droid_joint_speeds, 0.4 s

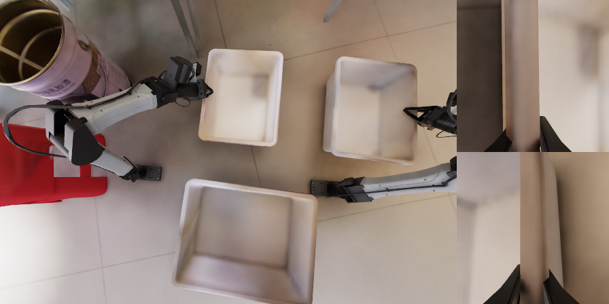R joints -53 119 91 -60 -50 -36, 344 -685 107, 62 46 -64, -5 -79 -62, 16. L joints -36 108 74 -17 11 -46, 381 138 103, 40 -52 -76, -2 -83 56, 17. Camera 55 -1 715, 11 5 -99, 8 -100 -4

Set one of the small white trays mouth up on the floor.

[0.04, -0.11, -0.11, 0.13, 0.05, 0.06, 1.00, -0.01, 0.00, 0.00, 0.00, -0.03, 0.01, 1.00]
